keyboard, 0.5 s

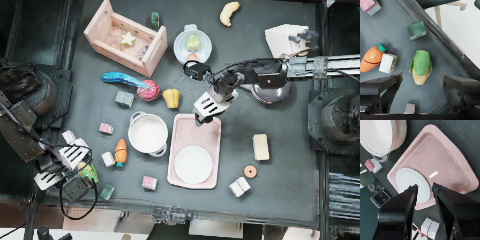R 68 847 175, -39 86 -33, 69 51 52, 19. L -272 868 37, 17 97 -18, -74 1 -68, 62. Camera 939, 1 98 21, 100 -1 0

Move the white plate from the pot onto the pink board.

R> a37 r1 w47 i9 e11 l8 x1 L> d3 f17 s5
